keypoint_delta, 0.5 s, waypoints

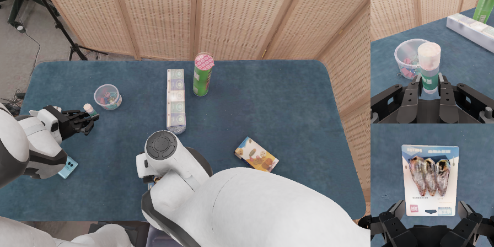R -55 777 133, 0 100 0, -20 0 98, 85. L -369 764 345, 49 57 66, 81 -1 -59, 23. Camera 862, -1 93 38, 100 1 0

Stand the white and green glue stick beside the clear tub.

R499498498500501506502500497 L476551499469492532504490501
